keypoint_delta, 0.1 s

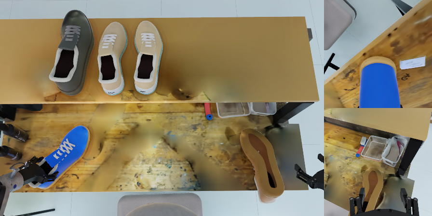R 425 844 103, -31 58 75, 93 0 38, 69. L -401 1045 117, 33 87 38, -76 0 65, 69. Camera 1118, 0 95 31, 100 0 0

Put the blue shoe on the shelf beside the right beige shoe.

L500506501503500495497500501
